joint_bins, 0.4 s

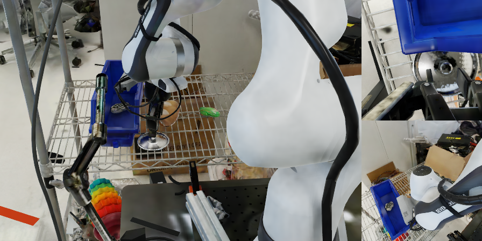R joints 12 39 10 -115 -2 155 121, 551 250 47, -1 12 -99, 99 -16 -3, 35. Camera -456 200 713, 85 -3 -53, -3 -100 0

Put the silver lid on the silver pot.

128 135 128 131 127 132 124 100
